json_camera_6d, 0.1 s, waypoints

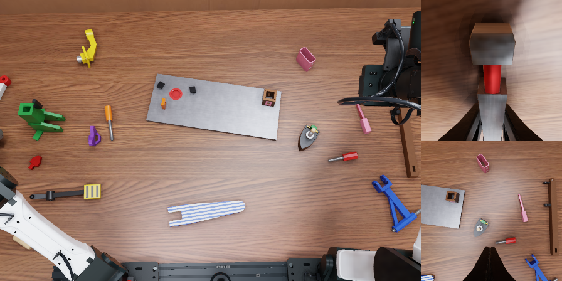R 298 -102 664, 0 -16 99, 100 2 0, 0. L -579 82 918, -5 60 80, 99 14 -5, 17. Camera 912, 0 -33 -95
{"right": {"position": [0.298, -0.102, 0.664], "rotation": [0.021, -0.988, -0.156, 1.000, 0.020, 0.005], "gripper": 0.000}, "left": {"position": [-0.579, 0.082, 0.918], "rotation": [0.137, -0.792, 0.595, 0.989, 0.137, -0.046], "gripper": 0.017}}

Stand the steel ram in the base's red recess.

{"right": {"position": [0.297, -0.101, 0.665], "rotation": [0.017, -0.988, -0.152, 1.000, 0.016, 0.004], "gripper": 0.000}, "left": {"position": [-0.580, 0.078, 0.907], "rotation": [0.133, -0.798, 0.588, 0.990, 0.135, -0.042], "gripper": 0.000}}
